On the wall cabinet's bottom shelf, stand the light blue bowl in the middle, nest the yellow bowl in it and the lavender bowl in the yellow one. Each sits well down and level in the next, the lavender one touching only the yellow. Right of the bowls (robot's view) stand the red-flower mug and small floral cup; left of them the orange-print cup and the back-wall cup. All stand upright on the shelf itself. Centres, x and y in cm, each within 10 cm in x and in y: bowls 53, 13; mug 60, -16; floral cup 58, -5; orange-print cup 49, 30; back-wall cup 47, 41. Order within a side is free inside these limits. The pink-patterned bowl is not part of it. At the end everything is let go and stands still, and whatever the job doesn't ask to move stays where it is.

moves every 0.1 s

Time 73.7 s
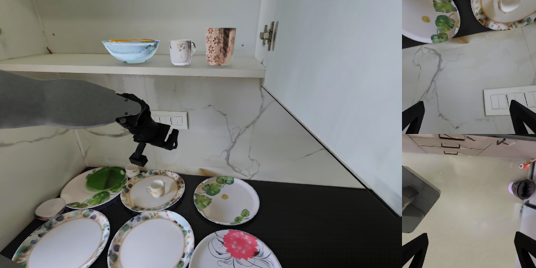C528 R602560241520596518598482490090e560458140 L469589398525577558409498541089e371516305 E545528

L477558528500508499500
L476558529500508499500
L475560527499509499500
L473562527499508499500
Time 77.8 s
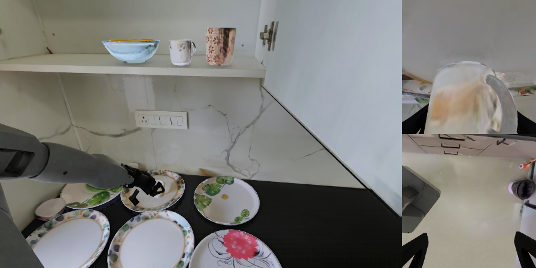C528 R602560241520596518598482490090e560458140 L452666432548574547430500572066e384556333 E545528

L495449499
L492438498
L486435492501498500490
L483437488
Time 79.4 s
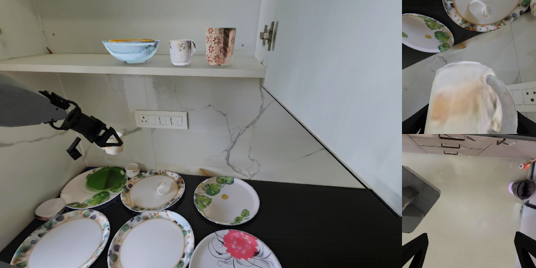C528 R602560241520596518598482490090e560458140 L427584401547574548429501570066e372497281 E545528

L480442474502498500490
L479440474
L479437473501498500490
L479435474502497501490
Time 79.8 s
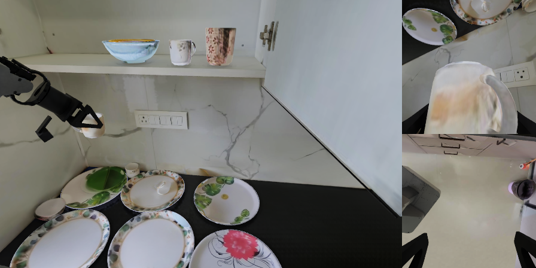C528 R602560241520596518598482490090e560458140 L420561390547574549427500569066e376488262 E545528

L479434476502495501490
L480434477501494500490
L481432481501493500490
L480430485502492500490
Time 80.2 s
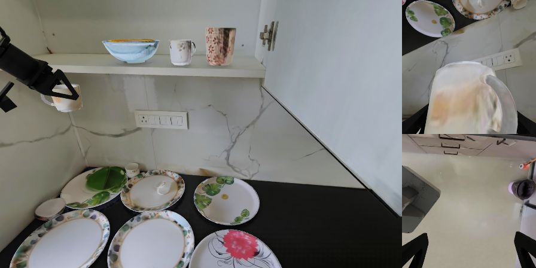C528 R602560241520596518598482490090e560458140 L413536381543574552423500563066e383480246 E545528

L482429494502491500490
L485429501501490500490
L490436519501490501490
L494444532501490501490
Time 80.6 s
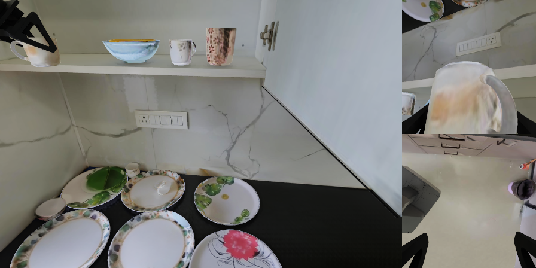C528 R602560241520596518598482490090e560458140 L408508383535573559415500552066e391473244 E545528

L498465545500493501490
L502482551499495500490
L505499555499497499490
L506508555e510494554
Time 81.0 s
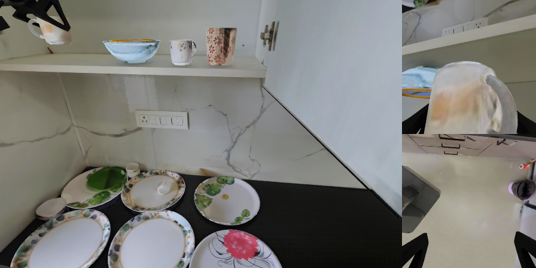C528 R602560241520596518598482490090e560458140 L408501403531573561411500546066e395469261 E545528

L506515550e511497550
L506520548
L505523535
L504525525
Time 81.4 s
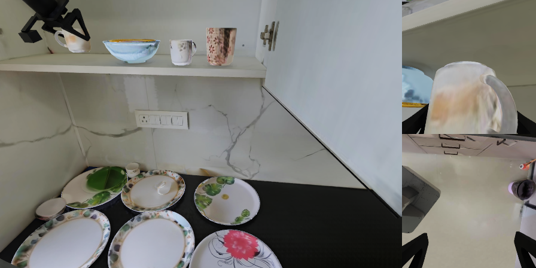C528 R602560241520596518598482490090e560458140 L410508419531573560411500546066e397469277 E545528

L502521513
L501514506
L500505502501500500525e504497501
L501502500501500500525e505496500
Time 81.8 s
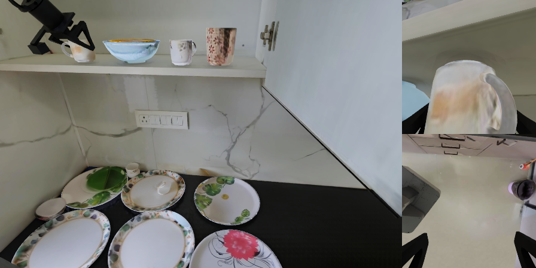C528 R602560241520596518598482490090e560458140 L410514422531573561411500546076e396470280 E545528

L501500499500500500522
L501500499500500500505
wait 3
L501498498
L500495496
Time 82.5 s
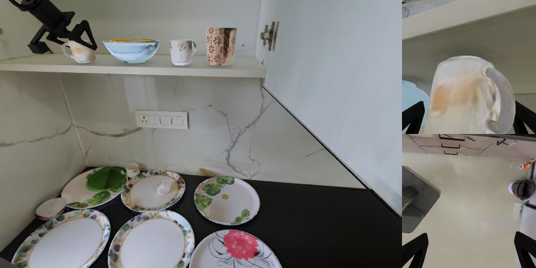C528 R602560241520596518598482490090e560458140 L410513422531573561411499546089e397469280 E545528

L496484491
L493474486
L488478471
L483484459
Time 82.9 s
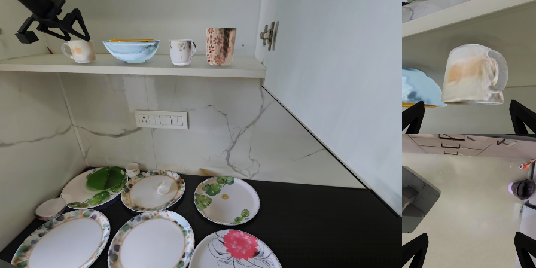C528 R602560241520596518598482490090e560458140 L409507417532573561412500547089e398468275 E545528

L481496448
L482502445501500499500
L483515445500500498500
L482525447500500497500
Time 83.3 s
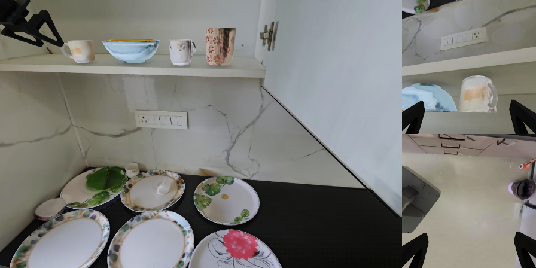C528 R602560241520596518598482490090e560458140 L401511393532573560411501546089e394469254 E545528

L484544463
L487557477e471528477
L493568497e467531499
L500571510501502497500
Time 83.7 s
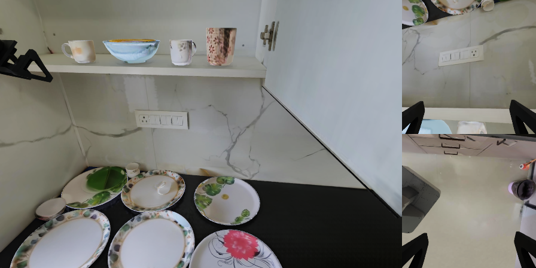C528 R602560241520596518598482490090e560458140 L394533386532572562411501545089e385478246 E545528

L502572521501502498500
L505570524
L506567529
L506566532500503499500
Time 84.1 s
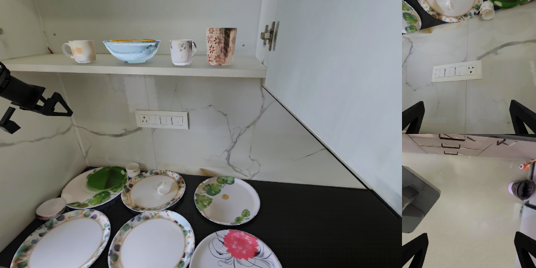C528 R602560241520596518598482490090e560458140 L394557395533571562411501546089e377486257 E545528

L506564533
L504563535501501500500
L506560535
L507559534500502500500
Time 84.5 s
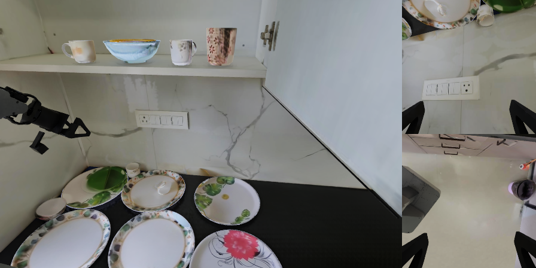C528 R602560241520596518598482490090e560458140 L395583410534570562412500548089e370499277 E545528

L506557534
L506556535500501500500
L506556535
L506556534500501500500
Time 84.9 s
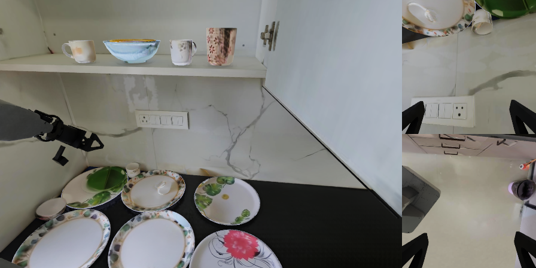C528 R602560241520596518598482490090e560458140 L396604423534570563412500548089e368512295 E545528

L507555534
L507555534500501500500
L508554534
L507553533
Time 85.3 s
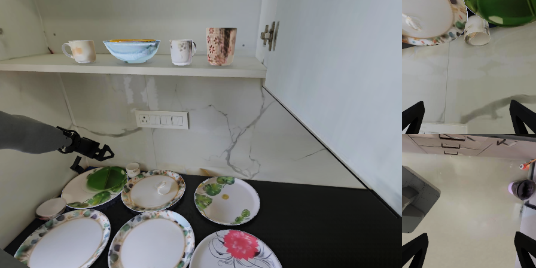C528 R602560241520596518598482490090e560458140 L397623437534570563413499549089e371528311 E545528

L508552533500501500500
L509550531
L508533519
L508531518
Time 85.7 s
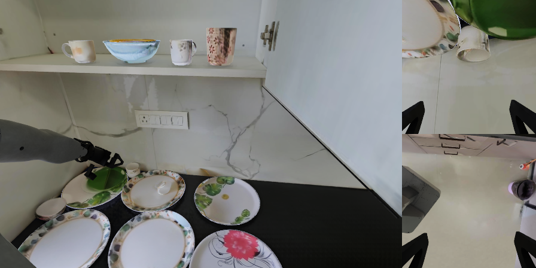C528 R602560241520596518598482490090e560458140 L401640447536570562413500550089e376542323 E545528

L505534523
L502533525
L511532517
L511521509
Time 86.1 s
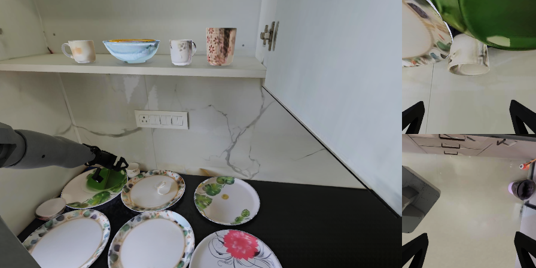C528 R602560241520596518598482490090e560458140 L402650455535570563413500549089e380553329 E545528

L504511507
L499503503
L496499502
hold
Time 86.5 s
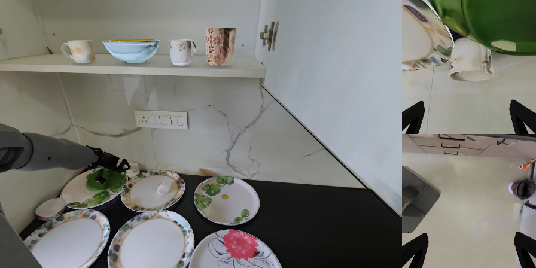C528 R602560241520596518598482490090e560458140 L403652456535570563413499549089e382555331 E545528

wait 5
L501500503
L502499506
L506506513501498499500
L512514518
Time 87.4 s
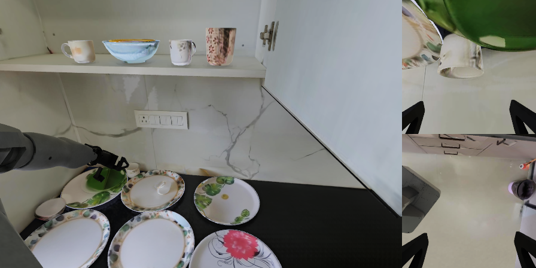C528 R602560241520596518598482490090e560458140 L400652460533569564412498548089e383558332 E545528

L519528520
L522535521500499498500
L519534519
L517530515
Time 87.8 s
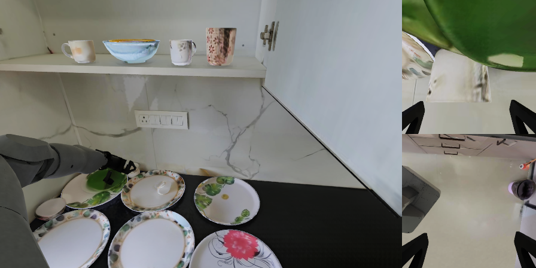C528 R602560241520596518598482490090e560458140 L406664467533569565412499547089e392570338 E545528

L512520511
L509514508
L505506506500500500460
L503502504500500500460
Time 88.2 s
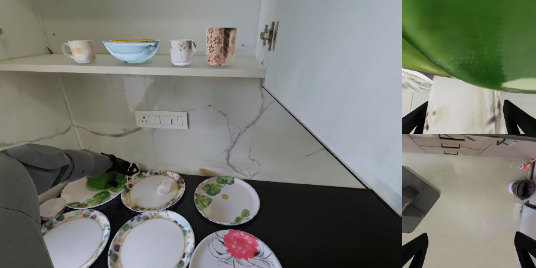C528 R602560241520596518598482490090e560458140 L408669470534569564412499547073e397577341 E545528

L504500502500500499460
L503500502500500499460
L502499502500500500460
L502499502500500500460
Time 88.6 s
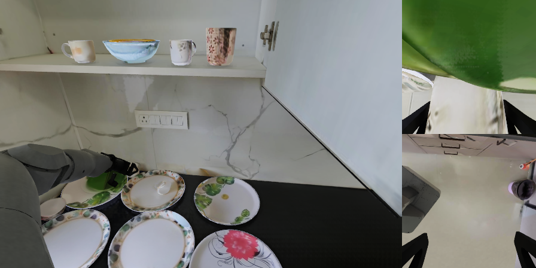C528 R602560241520596518598482490090e560458140 L408669470534569564412499547071e397577341 E545528

L503498502
L502499501
hold
L501497501
L501494501
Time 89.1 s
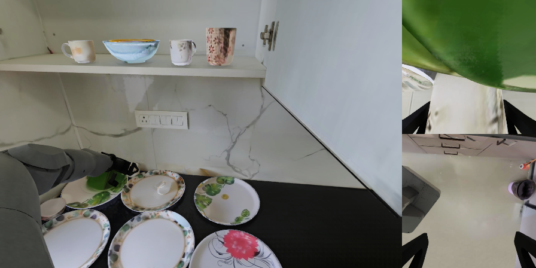C528 R602560241520596518598482490090e560458140 L409669470534569564412500547071e397577341 E545528

L500484500
L500475498
L492467491
L487465484
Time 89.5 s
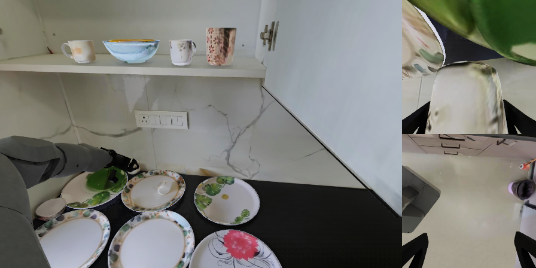C528 R602560241520596518598482490090e560458140 L410661468535569563412500548071e392569339 E545528

L483468474
L481470468501499500490
L480471464
L478471461500498501490
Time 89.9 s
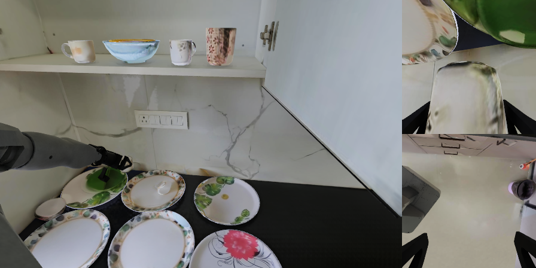C528 R602560241520596518598482490090e560458140 L405649456534569564412500547071e381553330 E545528

L479469460
L479467459
L478466457
L477466457500498501490
